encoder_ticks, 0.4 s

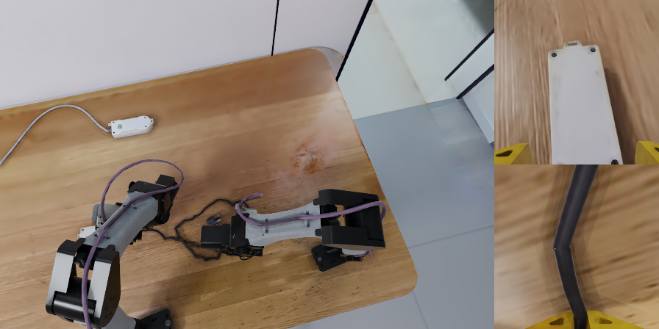R joints 68 103 58 -45 0 93, 111 -36 20, -1 0 -100, -43 -90 0, 5. L joints -34 108 65 -70 -51 -117, 280 277 97, 23 79 -57, 95 -30 -4, 50. Camera 8 -5 942, 34 -13 -93, -36 -93 0
2817,3219,2706,1540,2045,3105,5,1663,3282,2787,1248,1464,721,50

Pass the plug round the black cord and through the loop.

2819,3219,2707,1535,2045,3107,50,1679,3311,2792,1262,1470,714,85
